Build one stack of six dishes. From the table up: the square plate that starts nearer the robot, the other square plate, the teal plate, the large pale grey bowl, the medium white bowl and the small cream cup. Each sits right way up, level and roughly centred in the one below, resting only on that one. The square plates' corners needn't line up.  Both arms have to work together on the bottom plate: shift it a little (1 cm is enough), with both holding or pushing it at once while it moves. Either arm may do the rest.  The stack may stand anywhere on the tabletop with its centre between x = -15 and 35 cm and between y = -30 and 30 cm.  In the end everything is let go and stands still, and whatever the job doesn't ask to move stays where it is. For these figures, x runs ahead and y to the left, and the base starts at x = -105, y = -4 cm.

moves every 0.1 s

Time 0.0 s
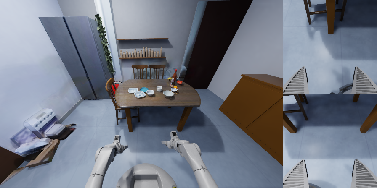C534 R565714351499586550600500501119e553610233 L445718344499589546600501500119e437609230 E500533

L502496505501500500500e500500500 B500500501
L508485517505499499500e500500500
L517468533511497498500e500500499
L522451546515495497500e500500498
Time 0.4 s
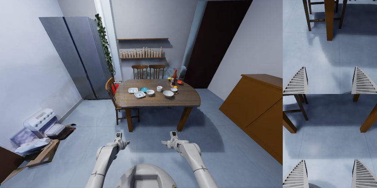C534 R565714351499586550600500501119e553610233 L451709353500584555600499503119e437609230 E500533

L527438549517493495500e499500498
L530427548519491492500e499499497
L530422541518490490500e499499496
L529421530516488487500e500499496
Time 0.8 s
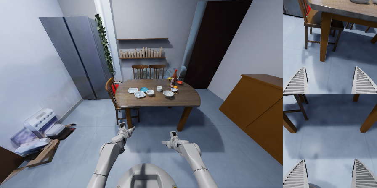C534 R565714351499586550600500501119e553610233 L464679371501568574598483514119e437609229 E500533

L529424520513487485500e500499496
L526432508509487484500e500499497
L523443499505488484500e500499497
L521455492502490484500e500499496
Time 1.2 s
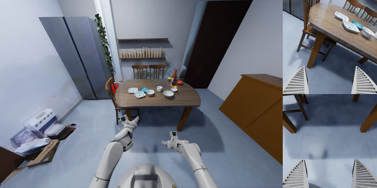C534 R565714351499586550600500501119e553610233 L476654373502559581587459528119e438609228 E500533

L518466489501492486500e499499496
L513477489499494489500e499499497
L507488492499496494500e499500498
L503495497e500500499
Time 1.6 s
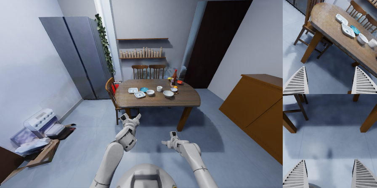C534 R565714351499586550600500501119e553610233 L481646369504559580579449534119e438609227 E500533

hold
hold
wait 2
R497493511502498500500e502501502
R487474540509492500500e509502509
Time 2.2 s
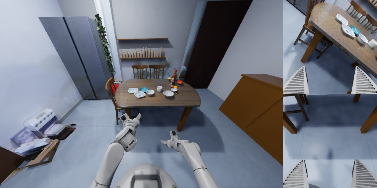C534 R563712354498585552600501503119e554610234 L481646369504559580578448535119e438609227 E500533

R471445576518484500500e518503519
R456416600525476499500e528503529
R440393606530468497500e536501538
R464429564519480497500e524500525
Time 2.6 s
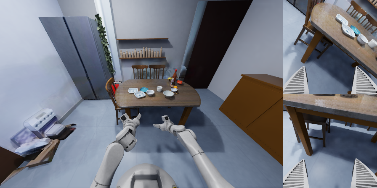C534 R543681389476565572593494536119e565610245 L481646369503559580578448535119e438609227 E500533

R456425551519477495500e528496529
R422404544524462492500e541491539
R416394530528453487500e551484548
R431418500524452482500e554476548
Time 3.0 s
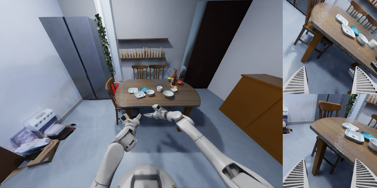C534 R511648400443548567559467574119e580606259 L481646369503559580578448535119e438609227 E500533

R452448475519453478500e553470545
R481475461515457475500e551465539
R509497457510462473500e547463531
R530509459506469474500e540463524
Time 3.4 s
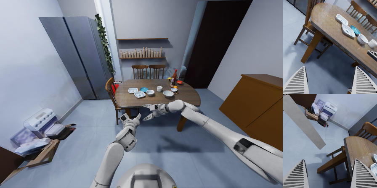C534 R503642381430562535493446584119e598594273 L481646369503559580578448535119e438609227 E500533

R541512468504476478500e533467516
R540511476502483482500e525474510
R529506488502491489500e515484505
R512500496501496496500e506493501
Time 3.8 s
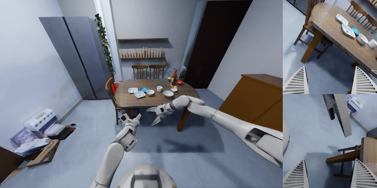C534 R515646373438575523465448578119e607585277 L481646369503559580578448535119e438609227 E500533

R503501497
hold
R499501498
R499500498
R499500498
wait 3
B505500500
B510500500
